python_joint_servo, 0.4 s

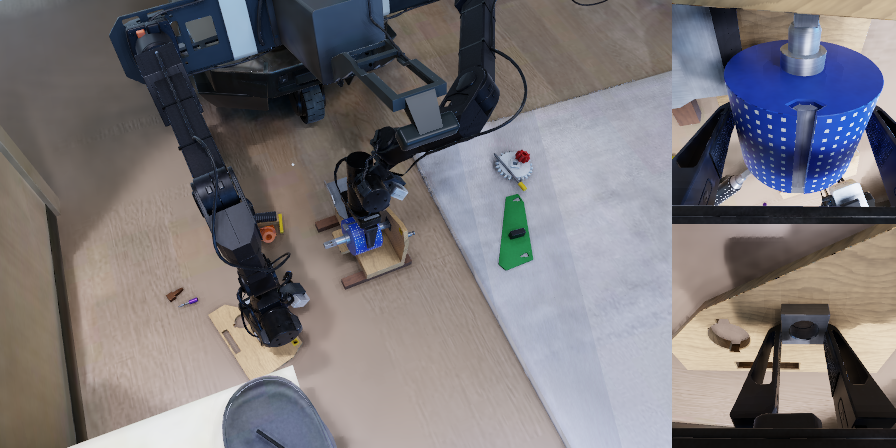R joints 5 105 -89 -1 -14 -102, 386 -329 26, 4 -18 -98, 98 22 0, 29. L joints -57 128 -85 -36 53 -97, 277 -45 104, 26 -5 -96, 97 1 26, 84. Camera 806 -337 1129, -47 20 -86, 39 92 0
right.servo_j([0.086, 1.827, -1.553, -0.025, -0.252, -1.783])
right.gripper.move(0.029)
left.servo_j([-0.988, 2.230, -1.483, -0.632, 0.933, -1.689])
left.gripper.move(0.084)

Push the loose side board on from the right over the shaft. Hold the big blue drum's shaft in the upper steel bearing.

right.gripper.move(0.017)
left.servo_j([-0.976, 2.211, -1.443, -0.657, 0.925, -1.688])
left.gripper.move(0.072)
